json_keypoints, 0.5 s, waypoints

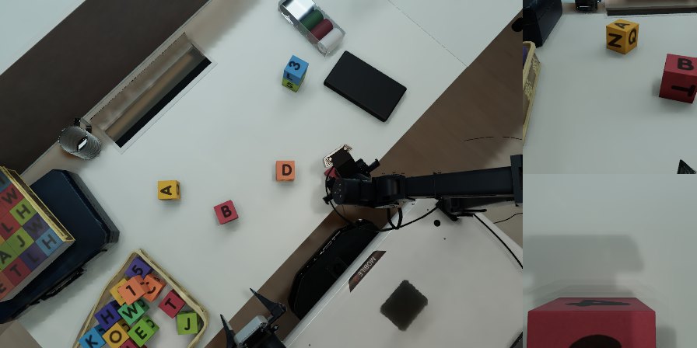R 285 -135 34, 49 -11 -86, -18 -98 2, 44. L 241 288 111, 96 -8 -25, -8 -100 -2, 88. Camera 321 131 1059, 11 -11 -99, -71 -70 0
{"right": {"points": [225.8, -121.9, 137.3, 290.7, -103.6, 33.1, 279.0, -166.1, 34.2]}, "left": {"points": [125.0, 297.5, 141.3, 236.3, 234.7, 110.2, 245.2, 342.1, 112.0]}}

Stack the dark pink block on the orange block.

{"right": {"points": [229.4, -119.2, 160.0, 289.6, -120.8, 55.7, 286.2, -140.5, 56.0]}, "left": {"points": [125.0, 297.6, 141.3, 236.4, 235.3, 110.3, 245.2, 341.6, 112.1]}}
